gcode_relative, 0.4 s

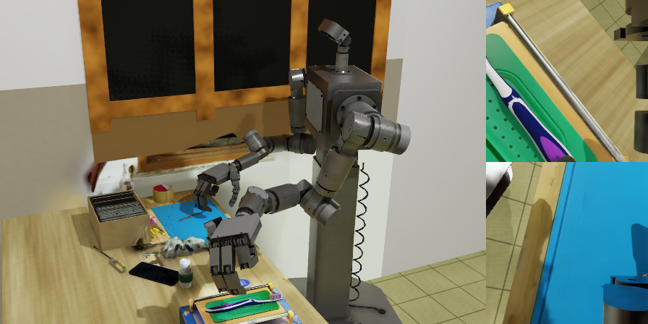R 414 -66 50, -12 29 -95, -99 -2 12, 67, tips -59 -54 144, -77 -130 143, -54 -150 141, -6 -90 63. L 439 695 198, 0 11 -99, -7 99 11, 36, tips -57 86 125, -61 126 120, -38 152 127, -11 105 33. Camera 530 1773 889, -10 -93 -34, -99 11 0

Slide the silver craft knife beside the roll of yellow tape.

T1 G91 G1 X0.1 Y-1.8 Z-15.3 A0.2 B0.0 C0.4 S69.6
T2 G91 G1 X0.0 Y0.0 Z0.0 A0.0 B0.0 C0.0 S37.3
